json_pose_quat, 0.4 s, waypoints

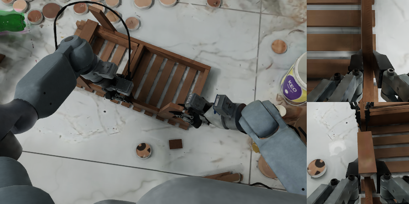R 385 54 126, 13 75 -64, 98 -20 -4, 16. L 416 196 41, -11 -51 -85, -98 21 1, 13. Camera 93 63 1179, 28 5 -96, 18 -98 0
{"right": {"position": [0.385, 0.054, 0.126], "rotation": [0.281, -0.709, -0.566, -0.314], "gripper": 0.016}, "left": {"position": [0.416, 0.196, 0.041], "rotation": [0.214, 0.606, -0.747, 0.170], "gripper": 0.013}}

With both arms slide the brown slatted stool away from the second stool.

{"right": {"position": [0.397, 0.022, 0.125], "rotation": [0.290, -0.699, -0.578, -0.306], "gripper": 0.011}, "left": {"position": [0.424, 0.163, 0.043], "rotation": [0.210, 0.620, -0.734, 0.180], "gripper": 0.009}}
